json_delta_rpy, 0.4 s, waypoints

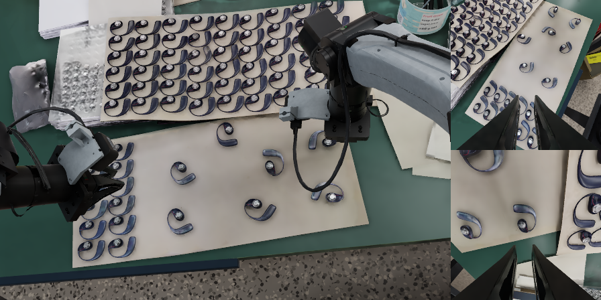R 323 -110 53, 0 0 -100, 99 -16 0, 26. L 250 278 133, 30 -49 -82, -85 -53 0, 25. Camera 7 -22 732, 41 16 -90, -4 -98 -20

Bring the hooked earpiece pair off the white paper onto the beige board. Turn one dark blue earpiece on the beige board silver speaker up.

{"right": {"position": {"x": 2.3, "y": -21.8, "z": 0.4}, "rotation": {"roll": 0.5, "pitch": -0.5, "yaw": 5.8}}, "left": {"rotation": {"roll": -0.1, "pitch": 0.0, "yaw": 0.0}, "grip": 0.24}}
